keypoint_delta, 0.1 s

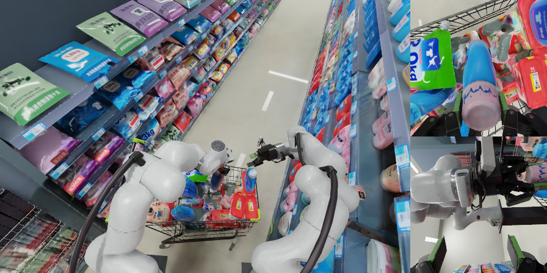R 259 961 601, -94 1 -35, 1 100 0, 88. L 100 1125 618, 7 99 13, 90 -1 -45, 53. Camera 2151, 1 78 63, 100 -2 0

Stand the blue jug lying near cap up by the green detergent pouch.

R500500500500504500500495500 L502546502463500520535500484
